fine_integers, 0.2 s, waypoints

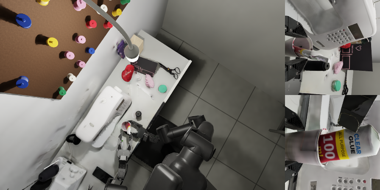R 356 -44 59, 97 21 -12, 21 -98 1, 63. L 316 -11 172, 46 -76 -45, -88 -47 -10, 50. Camera 316 -211 1154, 6 -9 -99, -82 -57 0
35592,-4387,5898,-22445,-2462,-19883,6349,31647,-1053,17239,19724,-12651,12863,4954

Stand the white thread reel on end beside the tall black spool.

35603,-4340,5918,-22422,-2502,-19888,2235,30318,1254,17701,20091,-12747,12568,5048
